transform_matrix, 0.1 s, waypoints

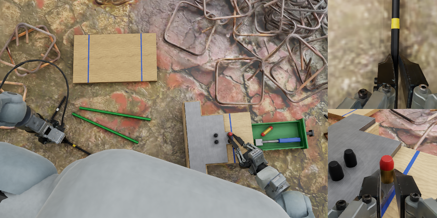R 281 -172 102, 57 73 -38, 79 -61 1, 13. L 82 404 11, -14 -36 -92, -98 17 8, 8. Camera 108 20 1174, 18 6 -98, 31 -95 0
right matrix: 0.222 0.794 0.566 0.281 0.304 -0.608 0.733 -0.172 0.926 0.009 -0.376 0.102; gripper: 0.013
left matrix: -0.127 -0.982 -0.140 0.082 -0.919 0.170 -0.356 0.404 0.374 0.084 -0.924 0.011; gripper: 0.008

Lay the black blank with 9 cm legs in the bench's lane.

right matrix: 0.235 0.790 0.567 0.281 0.291 -0.614 0.734 -0.172 0.927 -0.007 -0.374 0.100; gripper: 0.000
left matrix: -0.124 -0.983 -0.134 0.082 -0.920 0.165 -0.356 0.404 0.372 0.079 -0.925 0.011; gripper: 0.000
